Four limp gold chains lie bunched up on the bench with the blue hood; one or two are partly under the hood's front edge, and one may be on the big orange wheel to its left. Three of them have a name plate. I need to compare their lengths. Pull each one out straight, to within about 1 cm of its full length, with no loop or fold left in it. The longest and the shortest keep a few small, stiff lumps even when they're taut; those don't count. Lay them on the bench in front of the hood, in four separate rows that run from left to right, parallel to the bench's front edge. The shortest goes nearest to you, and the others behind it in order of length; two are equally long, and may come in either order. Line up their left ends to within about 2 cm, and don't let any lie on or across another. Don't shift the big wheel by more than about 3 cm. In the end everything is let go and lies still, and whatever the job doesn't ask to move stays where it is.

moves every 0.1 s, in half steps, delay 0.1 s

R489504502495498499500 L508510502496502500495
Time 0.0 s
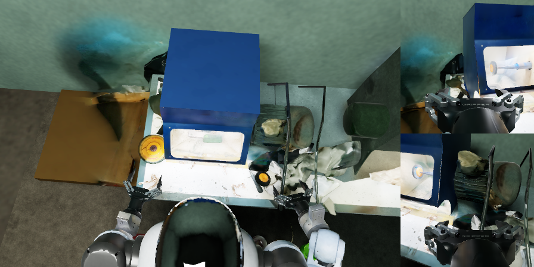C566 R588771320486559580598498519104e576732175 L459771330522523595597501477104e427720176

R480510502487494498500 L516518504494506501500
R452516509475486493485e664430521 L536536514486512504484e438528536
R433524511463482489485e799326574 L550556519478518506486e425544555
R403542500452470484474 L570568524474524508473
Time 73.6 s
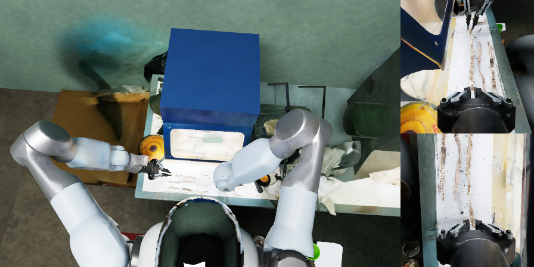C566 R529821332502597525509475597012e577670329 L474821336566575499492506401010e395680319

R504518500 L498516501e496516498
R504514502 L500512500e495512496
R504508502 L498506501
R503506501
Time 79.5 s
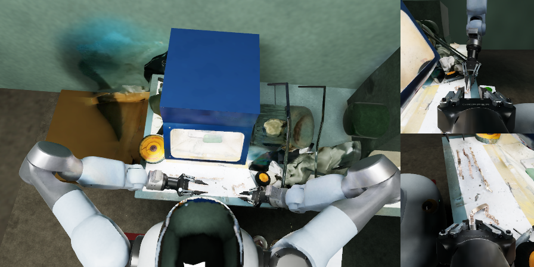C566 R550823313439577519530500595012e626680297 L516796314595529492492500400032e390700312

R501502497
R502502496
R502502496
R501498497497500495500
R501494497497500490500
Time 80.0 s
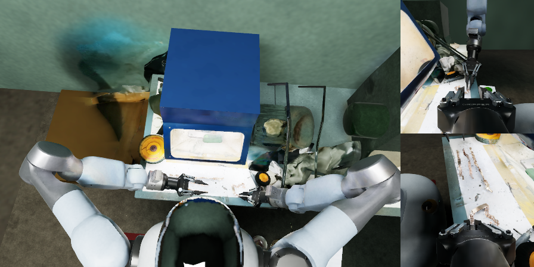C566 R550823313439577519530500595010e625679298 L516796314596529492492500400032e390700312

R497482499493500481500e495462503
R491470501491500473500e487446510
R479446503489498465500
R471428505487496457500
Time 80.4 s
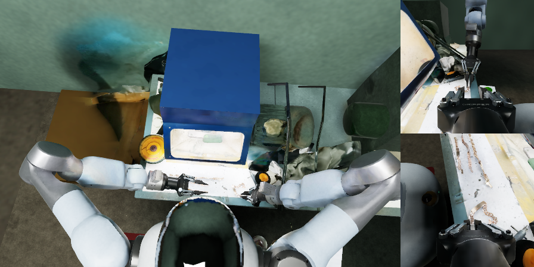C566 R552821313455588515531500595010e622672300 L516796314596529492492500400032e390700312

R462410506488492456500
R461404504489488458500
R462398501492488466500
R464394505496486472500
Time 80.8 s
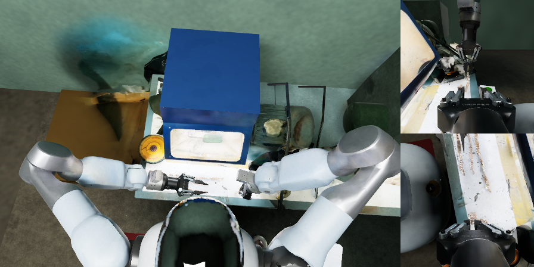C566 R548805314485599504527500596010e608653308 L516796314596529492492500400032e390700312

R464392502497486483500
R463392503499486491500e435392468
R460396502501488497500e437392455
R456398504502486499500
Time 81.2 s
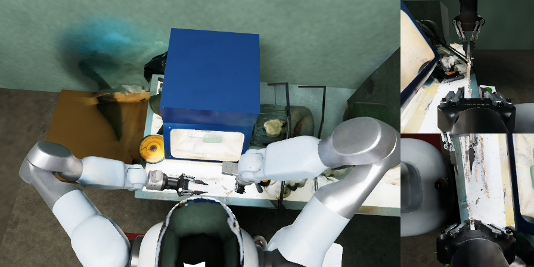C566 R541785314497600501519500598010e595635305 L516796314596529492492500400032e390700312

R451410503503488501500
R449420504503490501500e448428449
R455438498501492502500e436434456
R462448506503494501500
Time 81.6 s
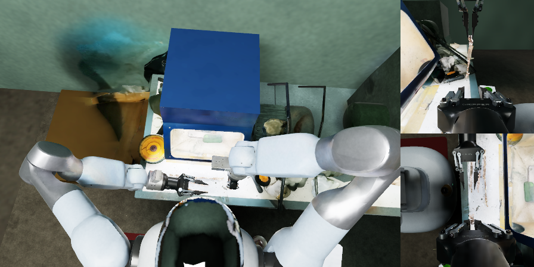C566 R531767314497600500511500599010e585619296 L516796314596529492492500400032e390700312

R472466504
R480478505503496501500e465474479
R491490501e469480486
R501494502
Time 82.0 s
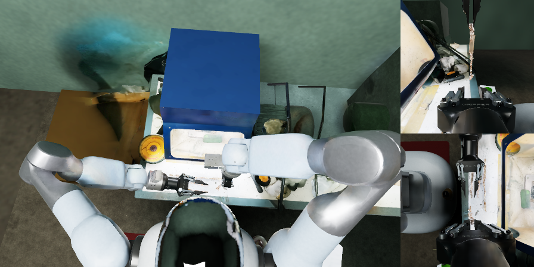C566 R527762315497600502509499600010e579613291 L516796314596529492492500400032e390700312

hold
hold
hold
hold
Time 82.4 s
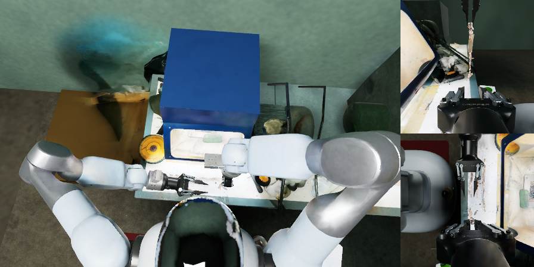C566 R527762315497600502509499600010e578612291 L516796314596529492492500400033e390700312

hold
hold
hold
hold
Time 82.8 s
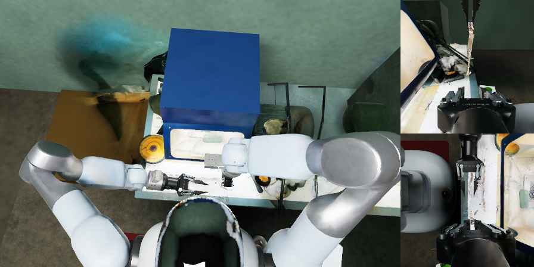C566 R527762315497600502509499600010e578612290 L516796314596529492492500400033e390700312

hold
hold
hold
hold
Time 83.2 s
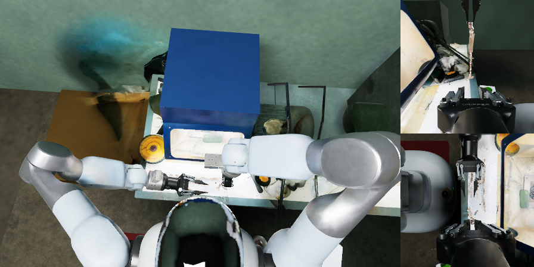C566 R527762314497600502509499600010e578612290 L516796314596529492492500400033e390700312

hold
hold
hold
hold
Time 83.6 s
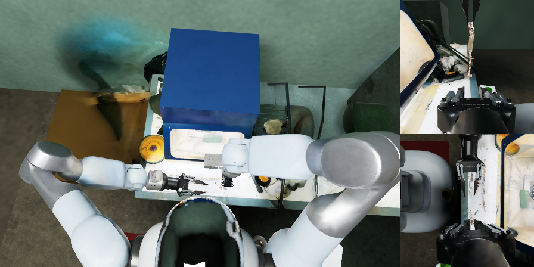C566 R527762314497600502509499600010e578612290 L516796314596529492492500400033e390700312

hold
hold
hold
hold
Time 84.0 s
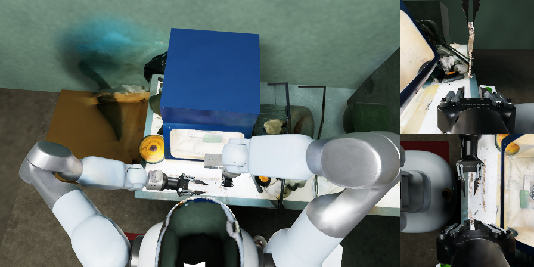C566 R527762314497600502509499600010e578612290 L516796314596529492492500400033e390700312

hold
hold
hold
hold
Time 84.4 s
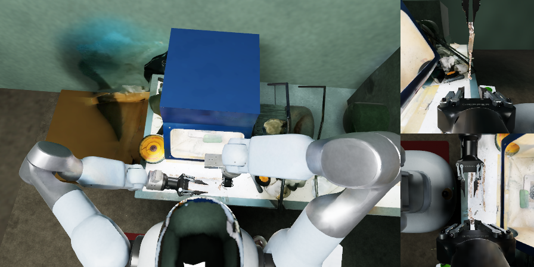C566 R527762314497600502509499600010e578612290 L516796314596529492492500400033e390700312

hold
hold
hold
hold
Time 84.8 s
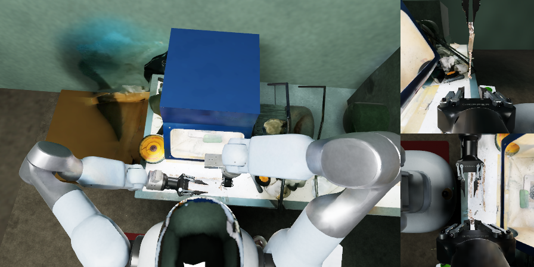C566 R527762314497600502509499600010e578612290 L516796314596529492492500400033e390700312

hold
hold
hold
hold
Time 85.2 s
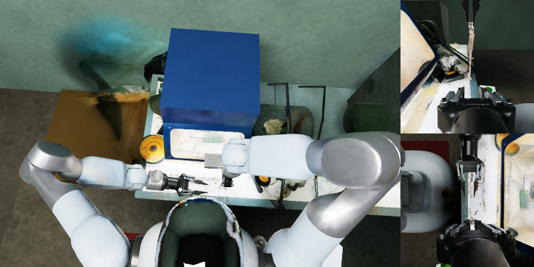C566 R527762314497600502509499600010e578612290 L516796314596529492492500400033e390701312

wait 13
L509498499
L516498500
L533496497
L545494495e506528499
L552492493e507532496
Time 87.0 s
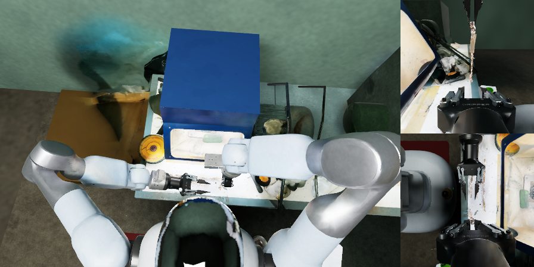C566 R527762314497600502509499600010e578612290 L519796315595529493492500400033e392702313

L553490495
L541494495499500498496
L529494495
L513500495500500500474
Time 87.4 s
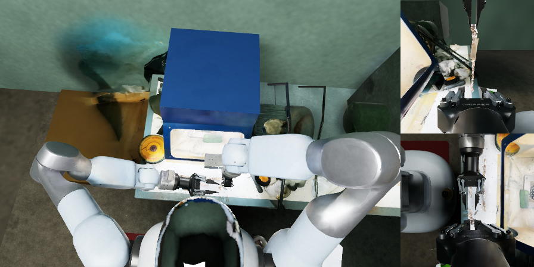C566 R527762314497600502509499600010e578612290 L528795315596529493493500400031e394706314

L507498496500502500476e497508495
L502498496498502501484e496508493
hold
hold
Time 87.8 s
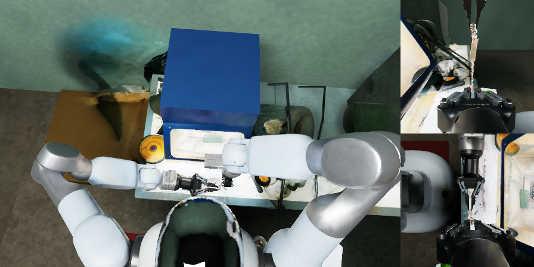C566 R527762314497600502509499600010e578612290 L529795314595529492492500400009e394707314

hold
hold
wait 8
R497510499 L493500500500500504500
R496518500500500504500 L483500498501500509500
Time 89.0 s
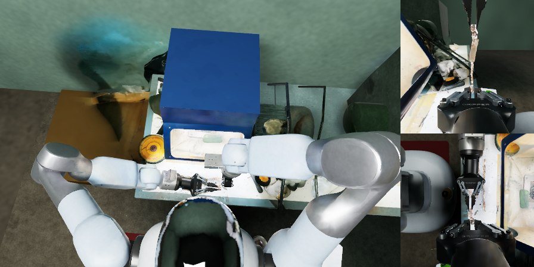C566 R527762315496600502509498600010e578613291 L529795314595530492492499400008e393706313

R491530496499500510500 L468506500503500517500
R490536494499500514500 L454516501503500526500
R486546492501500518500 L440522500504500535500
R483552491500502521500 L432524498504500539500
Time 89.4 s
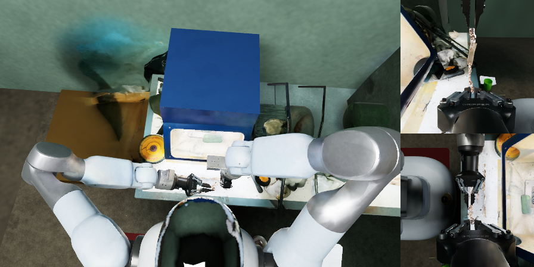C566 R525767315488599503509498600010e581617295 L521798314589544493493499400008e389701311

R480562486500500523500 L425526497504500544500e468460472
R477570488501500525500e559584554 L418528499505502548500e474464476
R474578483499502526500e561602557 L419526500506500550500
R470584485498502529500 L419524500507500552500
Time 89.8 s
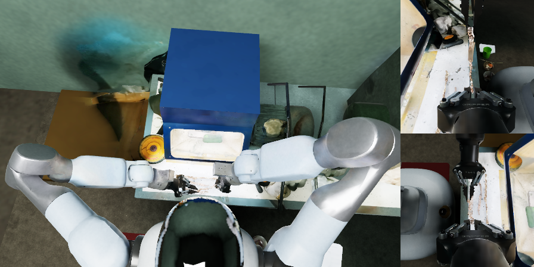C566 R520779313471596504509498600010e590631305 L504806314569572494493499400008e385693308

R469590490500502528500 L421524495504502551500
R470594492500502528500 L426524496504502551500
R468594493499500526500 L435526499505502548500
R470594496500502523500 L440526496504502546500
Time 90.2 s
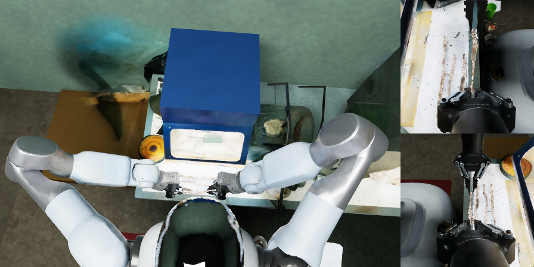C566 R512796311451587505509500600010e597653315 L487812313537593497494499400008e389687313

R472590500502502520500e519626521 L449526500505502541500
R476586498501502518500e519620512 L454526501505504536500
R476572502501502513500 L456528504504504530500
R483564503501502509500 L464530509504502523500
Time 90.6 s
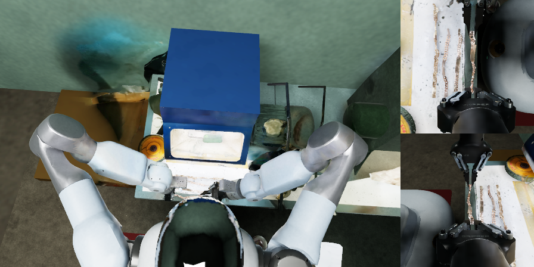C566 R506814310438579505510501600010e600677320 L476818311508600498493499400008e407681327

R490548503501500506500 L477530509503500512500
R500540504 L488530507e550494522
R503526505 L493524504e549486520
R502516503 L492514507
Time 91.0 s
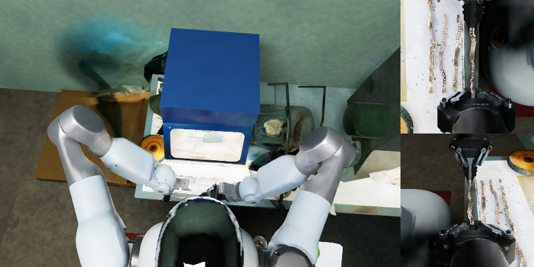C566 R505821310436577506510501600010e599686321 L473823311503600498493499400008e417679333

R501508502 L493506508
R501504502 L497504506e514492504
L497502506e514492504
L497502506
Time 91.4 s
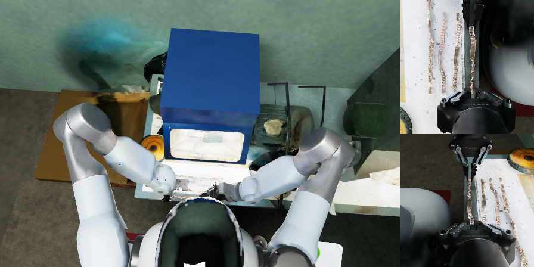C566 R505822310436577506510501600010e598687321 L473824311503600499493499400008e421677334

L497502506
L497502506
L497502506
L497502506
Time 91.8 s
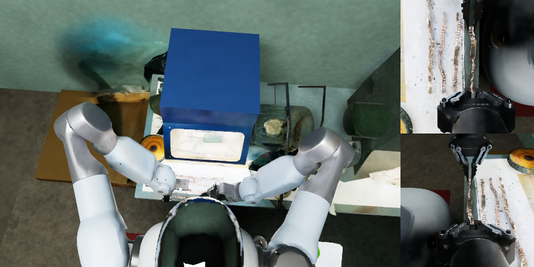C566 R505822310436577506510500600010e598687321 L473824312503600499493499400008e421677334

L497502506
L497502506
L497502506
L497502506
L497502506
L497502506
L498502504
L498502504
L498502504
L498502504
L498502504
L498502504
L498502504
L498502504
L498502504
R503500501 L498502504
R504500500 L498502504
R504500500 L498502504e541476511
R504500500 L498502504e555468515
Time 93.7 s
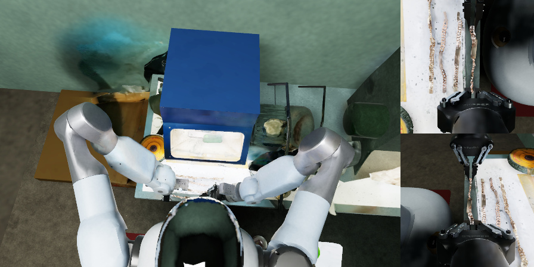C566 R505823310436577506509500600010e598687321 L473824312503600499493499400008e422676334

L496500505501502502504
L496498505
R503500501500500500508 L497498499500500500509e541478506
R501500502500500500508 L503498498499500498507e549474509
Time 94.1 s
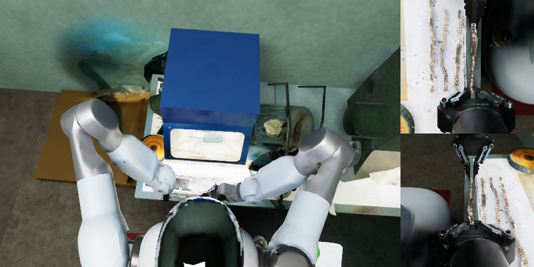C566 R506822310436577506509500600010e599687321 L472824312502600499493499400011e428673336

R501494502500500500506 L497492502
R500488500 L500486500
R503472501 L499468498500500496500
R505460497 L497454499499500491500e492440486
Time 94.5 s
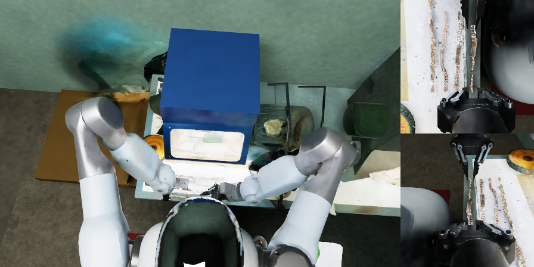C566 R506820311436577506509500600016e600683320 L472821313503600499492499400017e428667334

R521448497499500494500 L484434500498498473500e435418459
R535440493498500489500 L471420503498498460500
R553432492498500485500 L453420499495496452500
R568432490498500480500 L457422502497498446500
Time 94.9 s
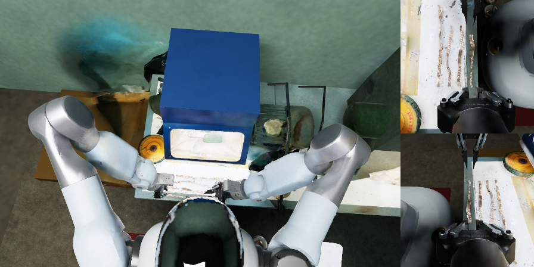C566 R512811310441581506510500600016e603673317 L470809313525597497491500400017e414656326

R567438491499500482500 L458446503496494461500
R560444493500500484500e531422450 L468464509498494476500e429488430
R544460493498500489500e525448460 L486480508498498489500e458498460
R523472496499500494500 L497490506
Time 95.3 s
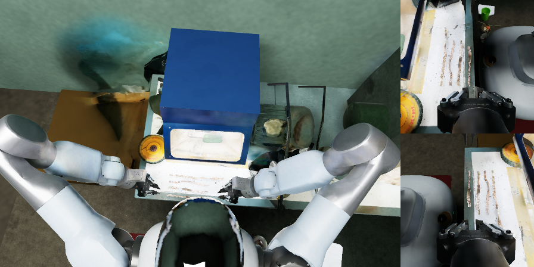C566 R526801309452587505510500600016e608657310 L464800312548588496492499400017e394650309

R510488497 L504494502
R501494497 L503494501
R500498496 L503494501
R500498496 L503494501
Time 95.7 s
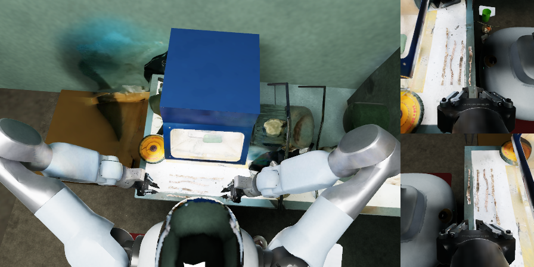C566 R528798309454588505510500600016e609653307 L464800313548588496493499400017e392651307

L500496500
hold
hold
hold
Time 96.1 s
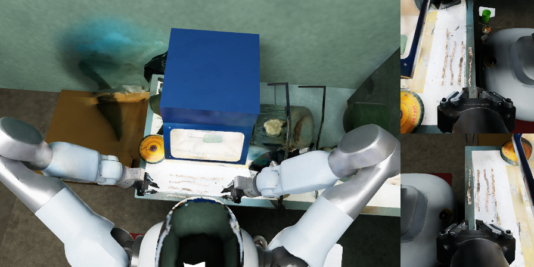C566 R528798309454588505510500600016e609653307 L464799313548587496493499400017e393650307

hold
hold
hold
hold
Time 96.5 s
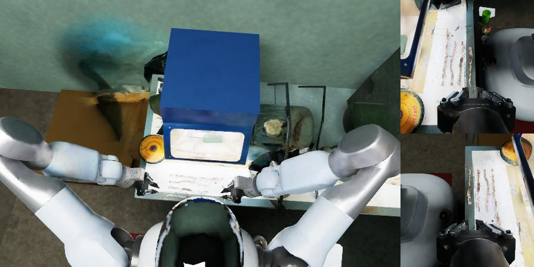C566 R528798309454588505510500600016e609653307 L464799313549587496493499400017e393650307

hold
hold
hold
hold
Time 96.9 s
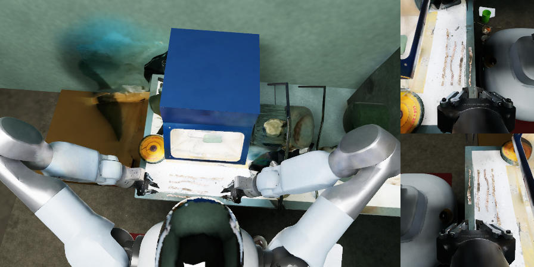C566 R528798309454588505510500600016e609653307 L464799313549587496493499400017e393650307

hold
hold
hold
hold
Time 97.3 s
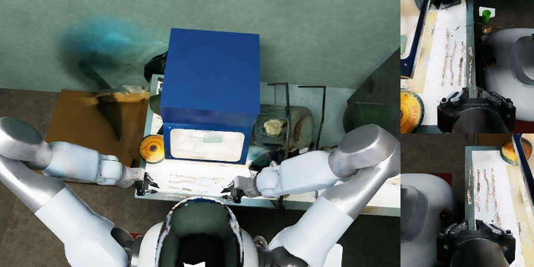C566 R528798309454588505510500600016e609653307 L464799313549587496493499400017e393650307

done
